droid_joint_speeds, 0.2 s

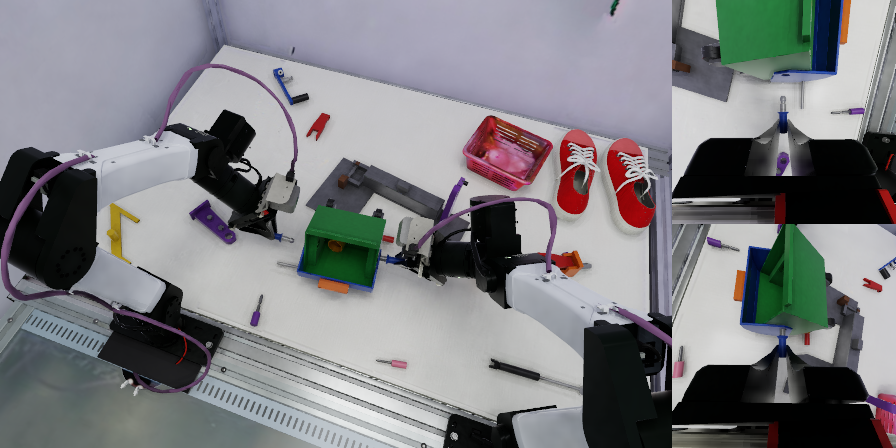R joints 27 83 37 -1 -51 -57, 238 -55 80, 3 88 -47, 96 11 27, 11. L joints -7 78 45 -45 42 72, 222 188 67, 6 -68 -73, -99 -11 2, 11. Camera -153 -67 800, 50 17 -85, 33 -94 1

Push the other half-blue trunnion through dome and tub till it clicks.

[0.00, 0.00, 0.00, 0.00, 0.00, 0.00, 1.00, 0.01, 0.00, 0.00, 0.00, 0.00, 0.01, 1.00]
